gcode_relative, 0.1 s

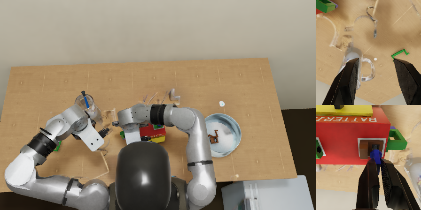R 258 57 139, 16 3 -99, -19 98 0, 6. L 221 204 203, 6 6 -100, -65 76 1, 43. Camera -42 -15 1046, 39 -3 -92, -4 -100 1

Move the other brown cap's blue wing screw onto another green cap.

T1 G91 G1 X0.3 Y-0.3 Z1.9 A0.0 B0.0 C0.0 S0.0
T2 G91 G1 X0.0 Y0.0 Z0.0 A0.0 B0.0 C0.0 S43.9
